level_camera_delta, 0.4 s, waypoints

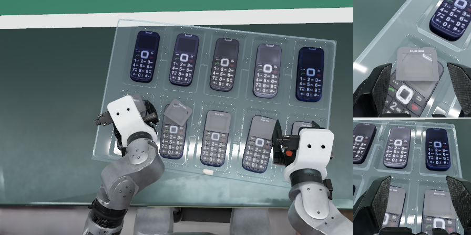R 165 608 72, 5 53 85, 100 0 -6, 59. L -155 661 120, -29 67 68, 92 -1 39, 59. Camera 703, -9 99 15, 100 9 0

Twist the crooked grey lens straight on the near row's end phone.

R500500500500500500501 L496516500500500501499
